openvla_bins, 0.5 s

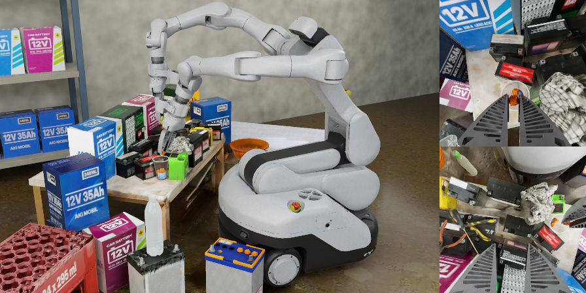R -269 -141 2208, 0 94 35, -10 34 -93, 60. L -241 14 2076, -36 83 43, 53 -20 82, 20. Camera 861, 0 -94 -34

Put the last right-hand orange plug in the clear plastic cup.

128 128 128 128 128 128 128 128 128 128 128 128 128 29
